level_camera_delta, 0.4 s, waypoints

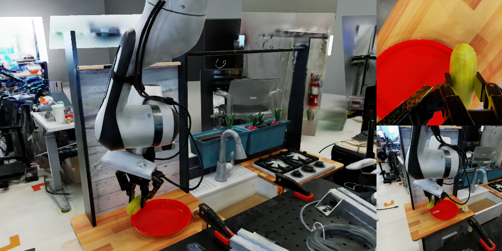R -146 433 698, -13 99 5, -94 -14 30, 32. Camera 517, 0 28 96, 100 0 0

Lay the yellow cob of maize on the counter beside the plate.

R472526423497454483468
